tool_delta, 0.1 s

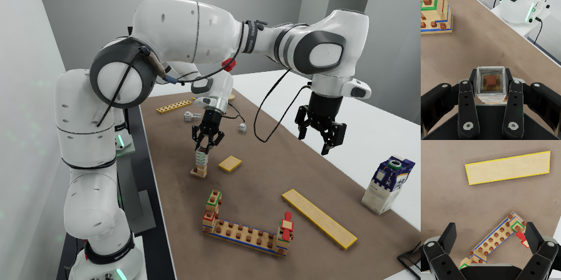R 298 369 554, -1 100 0, 39 0 -92, 87. L -35 510 741, -30 69 -66, -92 -1 40, 40. Camera 647, 0 53 85, 100 0 0

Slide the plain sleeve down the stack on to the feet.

R500500500500500500501 L489502512501498501460
